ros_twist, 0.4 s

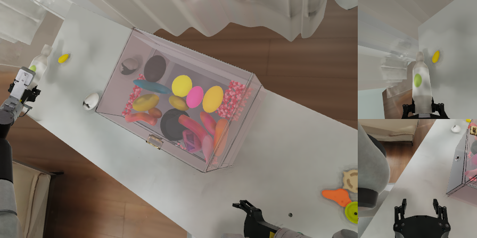R 129 -69 122, 4 78 -63, 100 -5 1, 68. L 493 694 99, 65 38 -66, -33 -64 -69, 36. Camera 300 -198 847, 10 38 -92, 5 -93 -37

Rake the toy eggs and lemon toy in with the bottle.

right_twist: {linear: {x: 0.000, y: 0.000, z: 0.000}, angular: {x: 0.00, y: 0.00, z: 0.00}}
right_gripper: {position: 0.069}
left_twist: {linear: {x: 0.007, y: -0.003, z: 0.001}, angular: {x: -0.02, y: 0.00, z: 0.00}}
left_gripper: {position: 0.000}
